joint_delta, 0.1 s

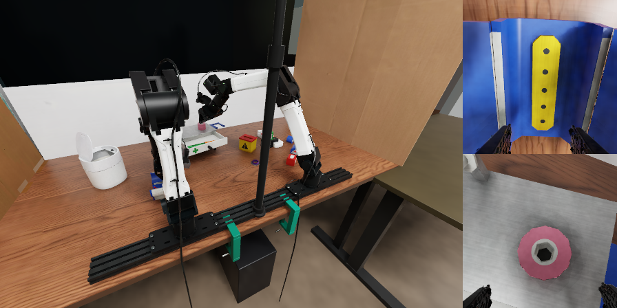R joints 27 119 105 -35 0 0, 496 7 189, 57 29 -76, 46 -89 0, 67. L joints 3 88 50 -52 0 98, 243 262 69, 0 1 -100, -100 9 0, 33. Camera -386 284 528, 77 -37 -51, -43 -90 0

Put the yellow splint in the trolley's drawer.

R500500500500500500501 L504499494500506507499
